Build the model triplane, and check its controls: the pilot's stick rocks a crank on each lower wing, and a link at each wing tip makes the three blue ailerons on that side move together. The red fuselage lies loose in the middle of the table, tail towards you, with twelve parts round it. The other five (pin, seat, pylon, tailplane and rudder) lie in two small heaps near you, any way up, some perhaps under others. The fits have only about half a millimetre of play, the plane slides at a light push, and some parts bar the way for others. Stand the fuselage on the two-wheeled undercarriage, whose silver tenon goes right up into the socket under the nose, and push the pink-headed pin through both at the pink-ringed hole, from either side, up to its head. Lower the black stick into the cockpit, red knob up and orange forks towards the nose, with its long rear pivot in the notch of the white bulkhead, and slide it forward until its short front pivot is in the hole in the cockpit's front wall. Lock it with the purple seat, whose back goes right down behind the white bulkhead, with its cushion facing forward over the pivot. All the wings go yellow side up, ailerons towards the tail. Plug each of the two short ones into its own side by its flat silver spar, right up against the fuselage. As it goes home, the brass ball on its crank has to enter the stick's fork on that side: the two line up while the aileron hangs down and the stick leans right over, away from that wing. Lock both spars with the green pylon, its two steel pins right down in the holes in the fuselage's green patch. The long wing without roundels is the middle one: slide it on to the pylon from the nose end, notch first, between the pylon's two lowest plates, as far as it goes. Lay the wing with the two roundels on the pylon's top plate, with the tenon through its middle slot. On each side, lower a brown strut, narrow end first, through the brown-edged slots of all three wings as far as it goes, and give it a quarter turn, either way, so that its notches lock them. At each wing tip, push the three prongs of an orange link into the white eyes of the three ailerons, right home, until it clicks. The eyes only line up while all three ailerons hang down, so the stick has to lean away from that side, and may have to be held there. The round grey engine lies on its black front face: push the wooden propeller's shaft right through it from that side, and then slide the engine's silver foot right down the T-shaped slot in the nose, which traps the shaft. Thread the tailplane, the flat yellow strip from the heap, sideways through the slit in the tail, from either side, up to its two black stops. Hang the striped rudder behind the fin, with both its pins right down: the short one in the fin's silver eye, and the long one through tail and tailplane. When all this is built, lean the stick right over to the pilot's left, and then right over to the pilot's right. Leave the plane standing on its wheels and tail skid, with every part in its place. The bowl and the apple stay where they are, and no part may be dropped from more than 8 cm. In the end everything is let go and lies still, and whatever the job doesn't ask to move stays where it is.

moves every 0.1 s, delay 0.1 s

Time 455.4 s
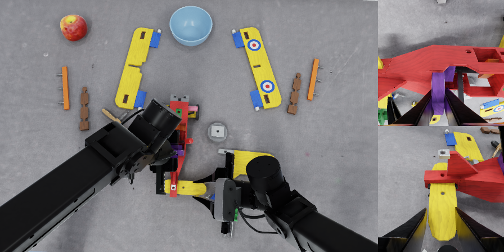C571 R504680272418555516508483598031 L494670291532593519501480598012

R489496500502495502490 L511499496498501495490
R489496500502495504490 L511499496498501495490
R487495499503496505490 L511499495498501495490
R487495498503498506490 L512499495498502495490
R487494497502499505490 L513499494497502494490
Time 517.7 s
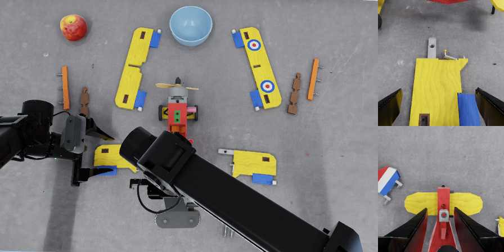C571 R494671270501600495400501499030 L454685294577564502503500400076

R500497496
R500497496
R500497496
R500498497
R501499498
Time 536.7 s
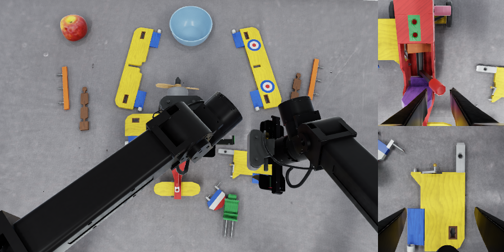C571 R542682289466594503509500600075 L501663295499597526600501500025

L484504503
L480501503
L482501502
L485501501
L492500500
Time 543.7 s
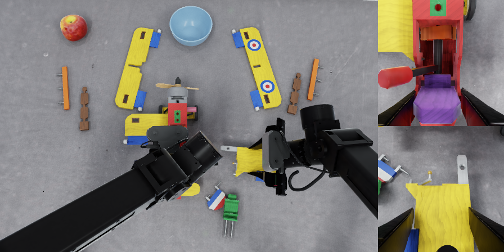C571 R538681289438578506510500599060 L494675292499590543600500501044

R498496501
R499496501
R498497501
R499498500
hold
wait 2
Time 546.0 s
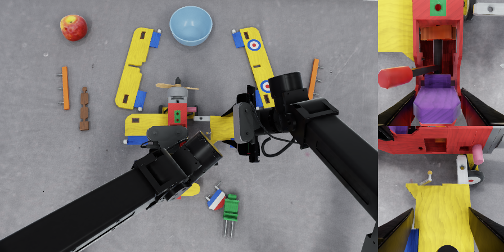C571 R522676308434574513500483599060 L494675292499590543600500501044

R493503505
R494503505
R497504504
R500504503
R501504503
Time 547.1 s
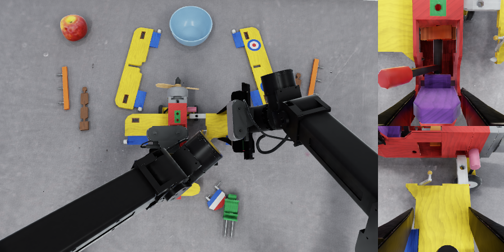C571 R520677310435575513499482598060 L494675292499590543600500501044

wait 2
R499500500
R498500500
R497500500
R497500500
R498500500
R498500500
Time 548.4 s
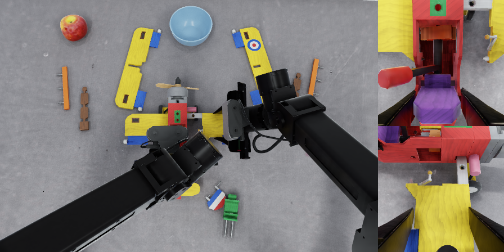C571 R517677310436575513499482598060 L494675292499590543600500501044

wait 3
R496500499
R493500499500499501490
R490500500
R487499499
R486499499
R486499499
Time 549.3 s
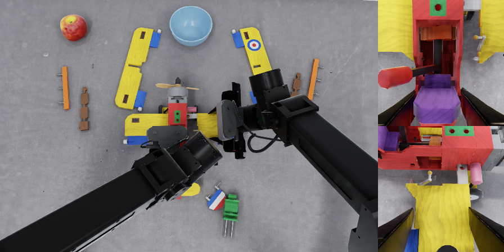C571 R513677310436575513498482598060 L494675292499590543600500501044

R490499499
R491499499
R491499499
R491499499
R492499499
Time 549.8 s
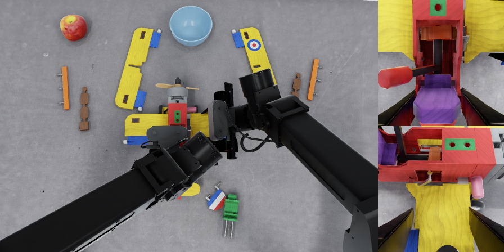C571 R510677310436575513498482598060 L494675292499590543600500501044

R491498499500499502490
R493498499
R496499498
R498499499
R500500500500500501490
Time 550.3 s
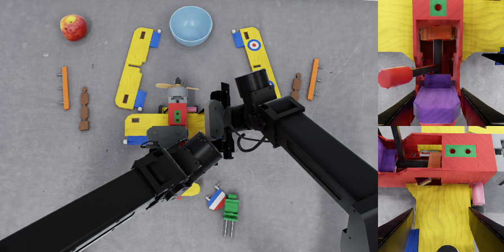C571 R508677310435575513498482598060 L494675292499590543600500501044

hold
hold
hold
hold
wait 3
R500499500500500500514
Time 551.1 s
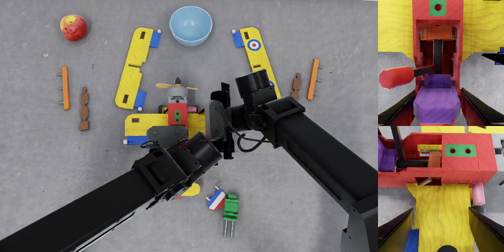C571 R508677310435575513498482598060 L494675292499590543600500501044

R500500500500500500514 L500501500
R500500500500500499510
hold
R507494499
R513488498
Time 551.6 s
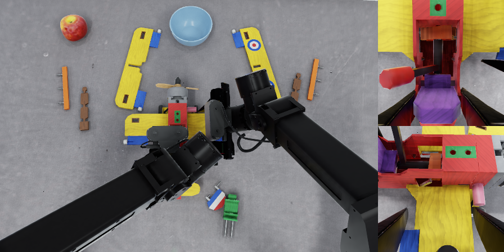C571 R508677309435575512498483598072 L494675292499590543600500501044

R522481494501502501500
R528477491501503503500
R519485492500502503500
R519488490499503504500
R524488485499505506500
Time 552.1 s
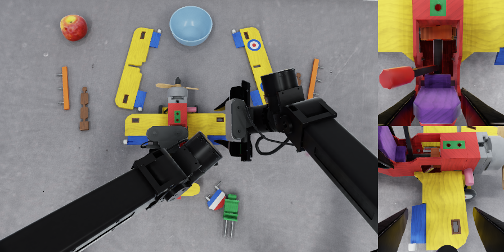C571 R518669306433573515503482598072 L494675292499590543600500501044

R529484485500507507500
R528483486500508508500
R528483485499507509500
R530483485499508509500
R518489490500505505500
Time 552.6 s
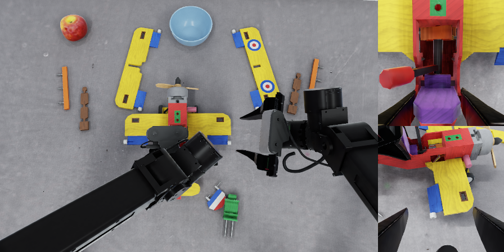C571 R533661299427564525519484597072 L494675292499590543600500501044

R517490488499504505500
R524487485499506507500
R531484483499508508500
R518489488500504505500
R517490487500503505500
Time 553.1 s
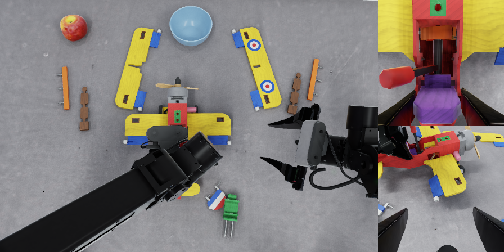C571 R544655294424557532530487594072 L494675292499590543600500501044

R524488485499505507500
R530484482499507508500
R517490487500504505500
R516490486500504505500 L500500500501500500514
R524487485499506507500 L500500500501500500514
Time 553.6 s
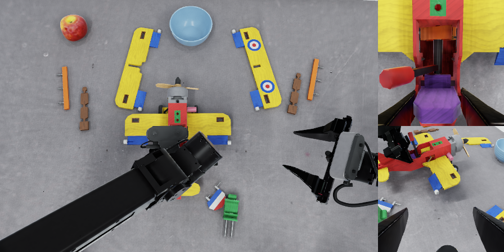C571 R554650288422549539540491591072 L494675292500590543600500501047

R529484481499507508500 L499500500500500500510
R516489487500503505500 L499497500
R515488486500503505500 L499498500
R523485484500505507500
R529483481499507509500
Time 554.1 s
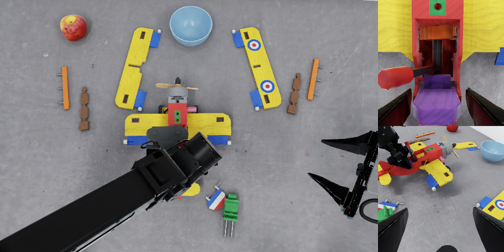C571 R567644282423542548551497586072 L494676292500590543600500501057

R515489486499504506500
R502494492 L499491496
R498497497 L500483492
R499498498 L502477486498501500500
R499498498 L504476482496501501500
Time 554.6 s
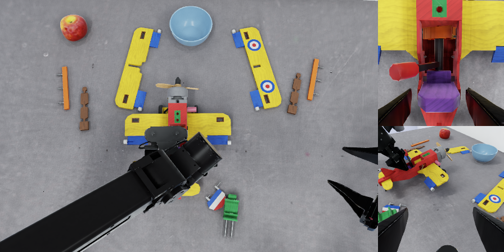C571 R571642279422538550554500584072 L494670289500590543600500501057

R499498498 L509482476490502502500
R499498499 L515488471485504501500
L522499468483504501500
L526506469483504502500
L517506479488503501500
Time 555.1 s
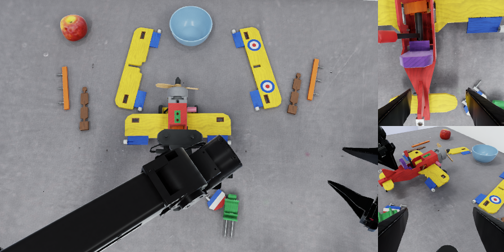C571 R571641279422538550554500584072 L503665278500597525600501495057

L517508482489502501491
L524510482489502501491
L520511483491502501495
L520513482491502501500
L523513485491502500500
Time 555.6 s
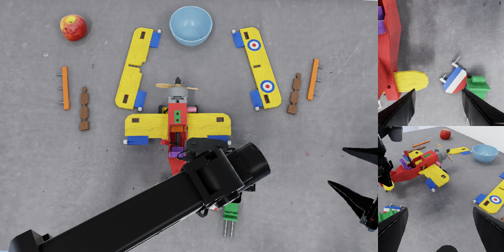C571 R571641279422538550554500584072 L513669272500599512600501491049

L524516485491502500500
L515511488493501501500
L511509491495501501500
L511508492496501500500
L511509492496501500500
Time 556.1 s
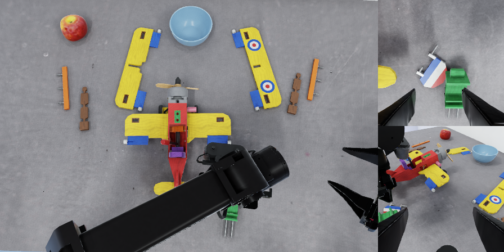C571 R571641279422538550554500584072 L521674268500600503599500488049

L510508492496500501500
L507507493496500501500
L506507493497501501500
L506506494
L506505494497501500500
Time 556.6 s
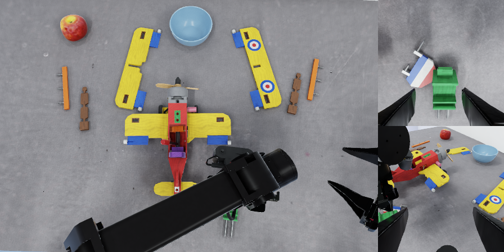C571 R571641279422538550554500584072 L525677267500600500599500487049

L506506494497500501500
L503504495
L501503496
L500502497
L500502497
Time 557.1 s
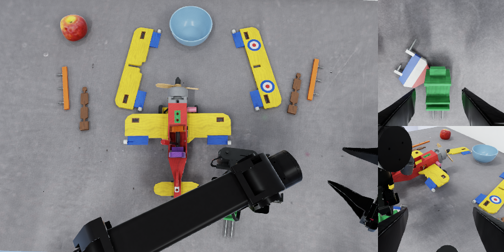C571 R571641279422538550554500584072 L527678266500600498599500487049

L499502497
L499502497
L500502497
L500502498
L499501498
hold
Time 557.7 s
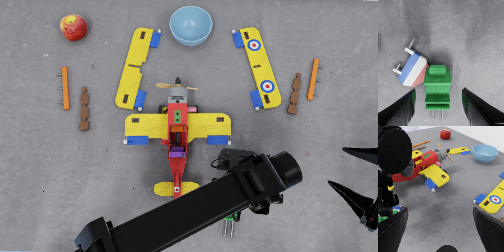C571 R571641279422538550554500584072 L527679265499600497599501487049

hold
hold
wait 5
L500508500
L500516500
L501520500
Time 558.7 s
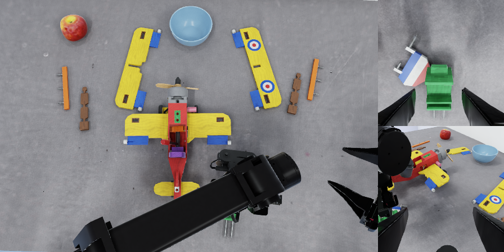C571 R571641279422538550554500584072 L526681265498600497599501487049

L502519501
L502516501
L502514501
L502509501
L501504501
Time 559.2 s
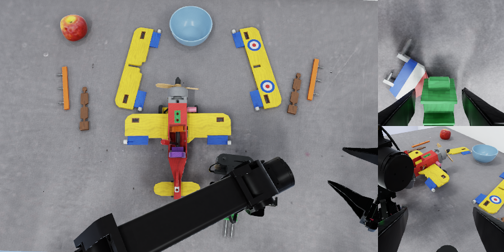C571 R571641279422538550554500584072 L526688265499600497599501487049

L501502500500500499472
L500502500499500499472
L501500501500500500483
L500499501500500500489
L500500501500500500489
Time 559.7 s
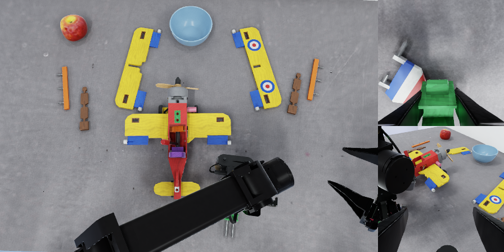C571 R571641279422538550554500584072 L527688265500600497599500487032

L499500501500500500489
L499492501
L499483500
L499472500
L499465500
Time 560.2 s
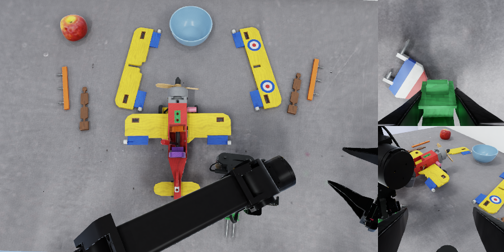C571 R571641279422538550554500584072 L527683265500600497599500488032

L498477499
L497492498
L498501498
hold
hold
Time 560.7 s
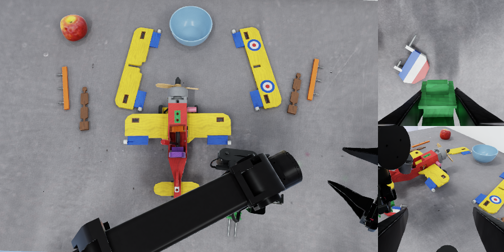C571 R571641279422538550554500584072 L527677265500600497599500488032

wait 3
R489505500 L497488506504505497490
R478509500 L493475512508509493490
R466513502 L490462520514514488490
R460516504 L489456526517517484490
R463515506 L487457530521521482490
R469514508 L487457533523524481490
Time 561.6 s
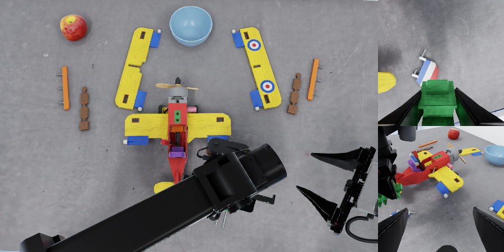C571 R554648277421538548552501585072 L520661272519597514593487466032

R479509507 L487460535524526480490
R486506507 L488464535525527479490
R491504506 L489468533525527478490
R495503505 L490469532525528478490
R499501504 L491471530525528478490
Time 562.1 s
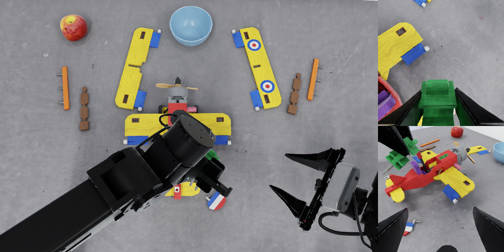C571 R546651278421538549553502584072 L510647286555578531567481429032

R500500503 L491472528525527478490
R501500503 L491477526525526479490
R501500503 L490479525525526479490
R501501503 L489484524525526479490
R501501503 L487489523526526479490
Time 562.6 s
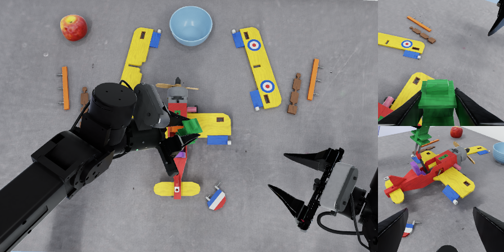C571 R546651278422538549554502584072 L502641300585546525532493405032

R501500502 L487497520525525480490
L487502518524523481490
L492504511518517486490
L496504505512511491490
L499500501509507494490
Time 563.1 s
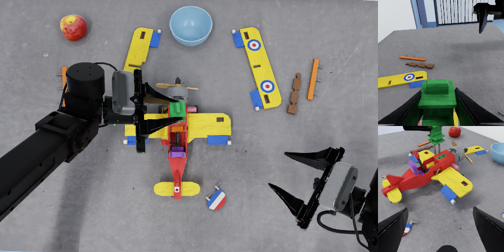C571 R546651279422538550554500584072 L497647308597521508506514401032

L498500502506505495490
L498499501505504496490
L498498500504503497490
L499495499504502498490
L499495498503502498490
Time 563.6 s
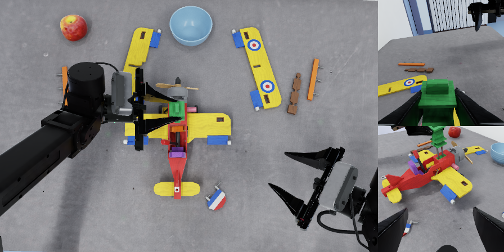C571 R546651279423538550554500584072 L497648309598518506503518402032

L499496498502502498490
L499496498502502499490
L499496499
L500496499
L500497500
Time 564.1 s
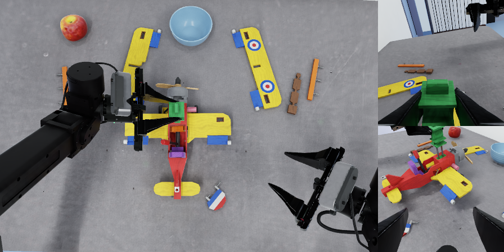C571 R546651279423538550554500584072 L497648309598517505502519402032

L500498500
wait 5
L500501500
L499502500
L499503500
L500503500
L500504500
L500504500
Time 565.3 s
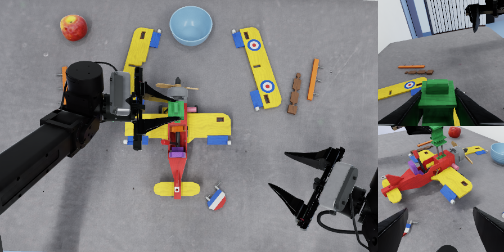C571 R546651279423538550554500584072 L497648309599517505501520402032

L500504500
L500503500
L500504500
L500504500
L499504500
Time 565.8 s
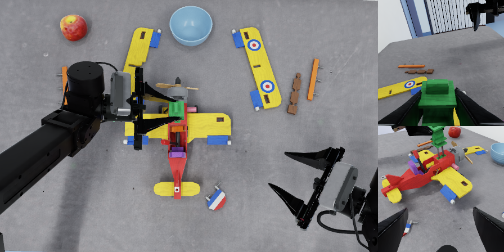C571 R546651279423538550554500584072 L497649310599517505501520402032

L500504499
L500503499
L500502500
L500502500
L500502499
hold
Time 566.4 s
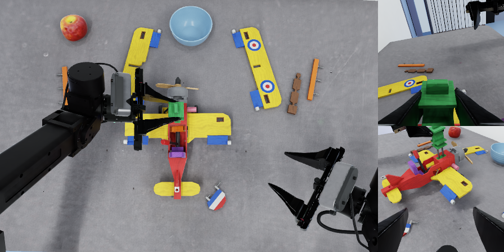C571 R546651279423538550554500584072 L496650310599517505501520402032

hold
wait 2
L500503501
L500506501
L500509502
L500511502
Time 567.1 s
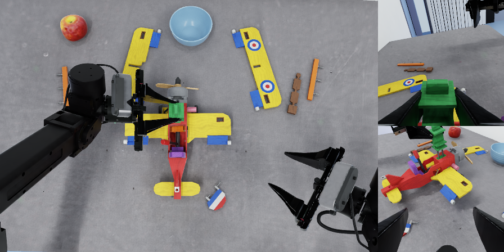C571 R546651279423538550554500584072 L497652310599517504501519402032

L499512503
L499511503
L500507502
L500506501
L500507501
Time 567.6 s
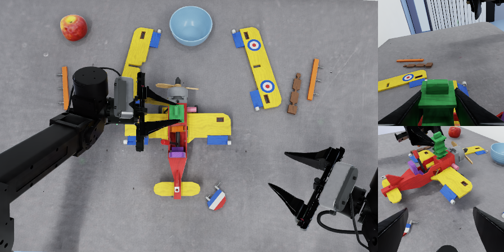C571 R546651279423538550554500584072 L497656311599516504501520402032

L500507501
L499507502
L499507502
L500505501
L500502501
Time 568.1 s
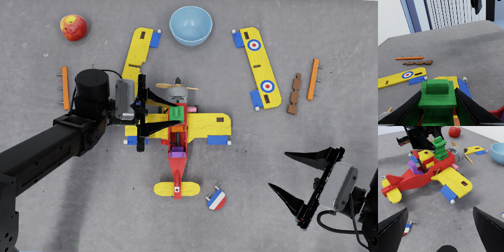C571 R546651279423538550554500584072 L496659311599516504501520402032

L500501501
L500500501
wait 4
R494508498501491493500 L500500501500500500514
R487515495502482486500 L500499500500500500514
R483522492503475481500 L500499500500500500510
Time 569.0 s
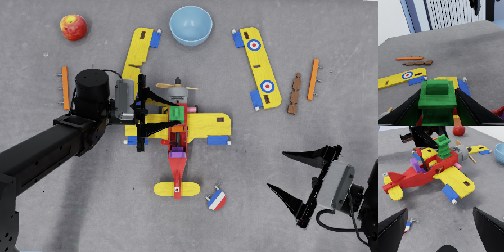C571 R544653279421544542545496589072 L496658311599516504501520402043

R482525490504472478500
R482527489504470477477 L496500500
R482528489504469476477 L491499500
R483528489504469476487 L487498499
R483528489503469476500 L487497498
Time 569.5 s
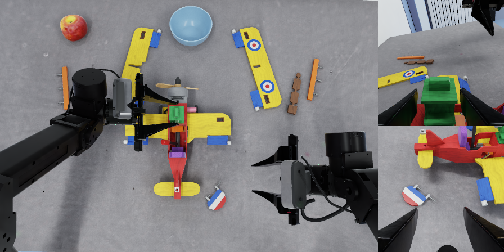C571 R534665275430571508493482598050 L494658312598517505502520402044

R484527489503469476500 L487498497
R485527489503470476500 L487499496
R486526489503470477500 L487499495
R486526489502471477500 L488499495499500500500
R490521491501477481500 L489499493498498500500
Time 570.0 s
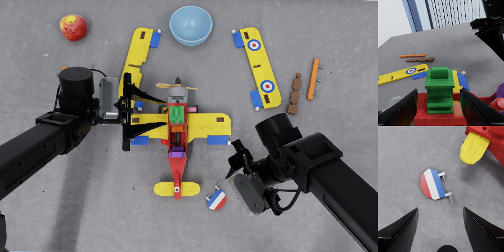C571 R524677272463592486441488580050 L488657311598517505502520402044

R494517492500482485500 L489499492498497500500
R498511494500488489500 L489498492498497500500
R499508494499492492500 L488498493498496501500
R501506495499495494500 L484498490497494502500
R502505495498497496500 L479499487496492502500
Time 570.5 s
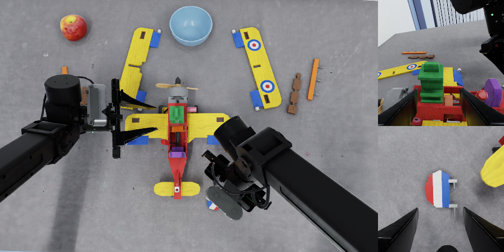C571 R521681271481597483425496566050 L482656307598518511508518402044

R503504496498498497500 L470498481494489503500
R503503496498499498500 L463497476493487504500
R502502496 L457496472492485504500
R502502496497500499500 L454496469491484504500
R502502496497500499500 L453496468491483505500
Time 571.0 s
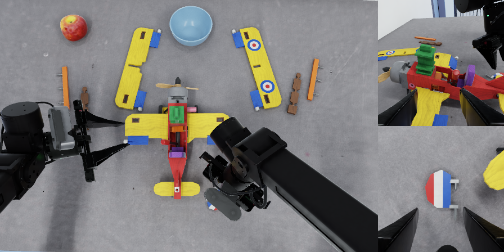C571 R522682270483597483424498565050 L463653295592526531529509405044

R502502496 L453497467491484505500
R501500498 L460498471491487504500
L468499474492489503500
L478499481495492502500
L485499486497495502500
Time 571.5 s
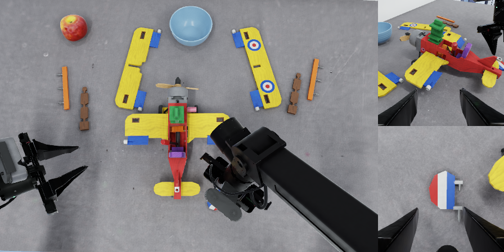C571 R522682270483597481424499565050 L445651283581536547550501413044

L491499491499497501500
L494498494
L497498497
L500498498
L501497499
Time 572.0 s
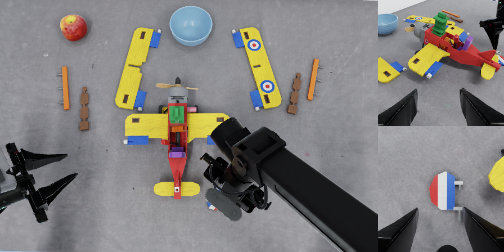C571 R522682269483597481424499565050 L442652281579538549552500415044

L501497499
L501497499
L501497499
L501497499
L500498500
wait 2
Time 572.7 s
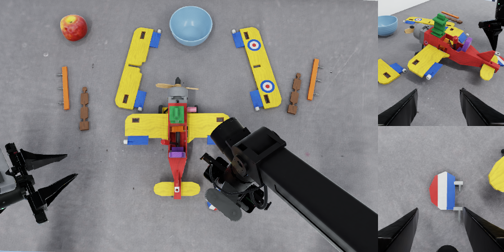C571 R522682269483597481424499565049 L442651281579537549552501415044

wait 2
R498508498
R497516497
R496520496
R495519497
R495515498
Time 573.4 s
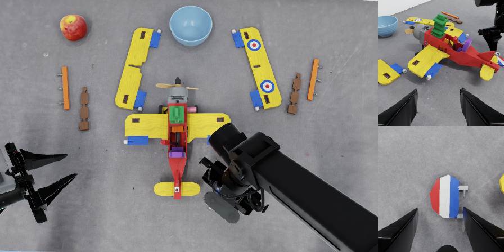C571 R521688268484597480423500564050 L442651281579537549552500415044

R496513499
R497508500
R498504500
R498501500501500500472
R498501500501500500472
